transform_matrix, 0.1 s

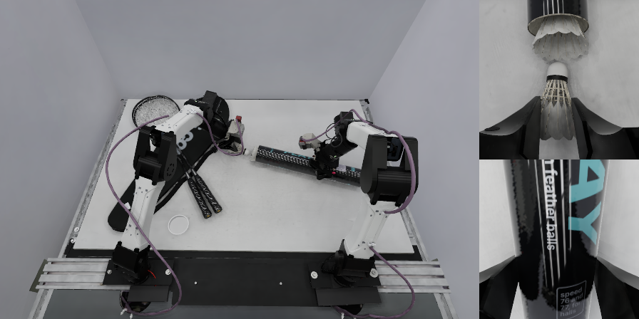R 366 -297 29, 11 42 -90, 97 -26 0, 68. L 461 16 55, -11 -80 -59, -93 30 -22, 33. Camera -163 -7 854, 57 1 -82, 1 -100 -1
right matrix: 0.230 0.967 0.112 0.366 0.872 -0.256 0.417 -0.297 0.432 0.001 -0.902 0.029; gripper: 0.068
left matrix: -0.353 -0.929 -0.115 0.461 -0.524 0.298 -0.798 0.016 0.775 -0.221 -0.591 0.055; gripper: 0.033

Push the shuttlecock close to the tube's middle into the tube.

right matrix: 0.218 0.970 0.111 0.367 0.866 -0.245 0.436 -0.294 0.450 0.001 -0.893 0.028; gripper: 0.040
left matrix: -0.342 -0.931 -0.125 0.459 -0.530 0.301 -0.793 0.016 0.776 -0.205 -0.597 0.050
